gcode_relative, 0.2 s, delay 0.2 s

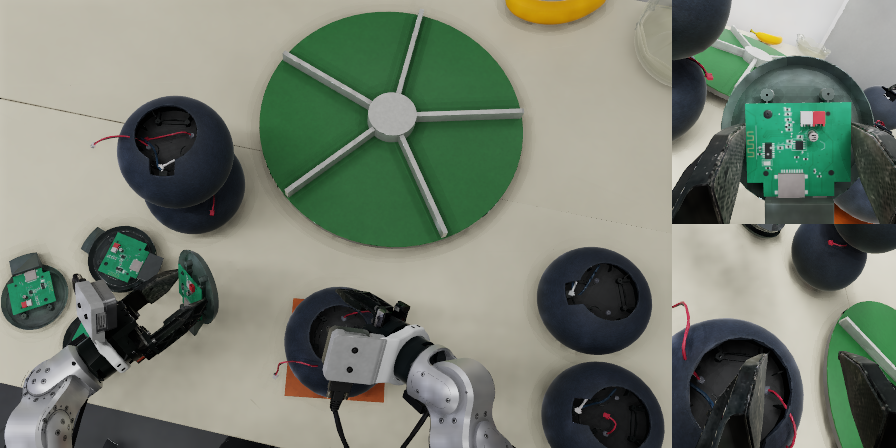R 272 1 149, 37 75 -54, 86 -6 51, 39. L 263 181 134, 79 -61 -6, -53 -73 44, 56. Camera 140 -23 842, 32 7 -95, 21 -98 0

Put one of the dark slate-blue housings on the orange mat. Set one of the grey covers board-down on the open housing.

T1 G91 G1 X0.7 Y-2.8 Z0.9 A12.5 B9.3 C0.6 S54.8
T2 G91 G1 X6.8 Y-22.1 Z12.8 A-7.7 B-3.5 C-2.6 S39.5
